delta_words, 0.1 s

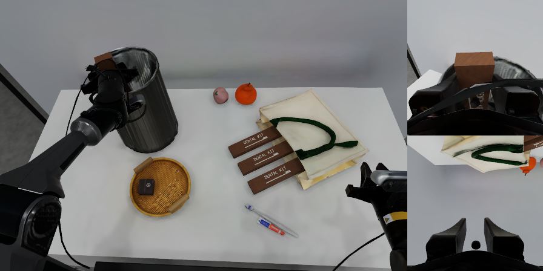R 343 578 262, 12 31 94, -99 -1 12, 26. L -294 487 540, -33 30 90, 93 -4 35, 44. Camera 851, -6 84 54, 100 8 0

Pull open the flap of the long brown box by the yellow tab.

R right 0 open 1 L right 2 down 2 near 1 tipleft 1 close 3
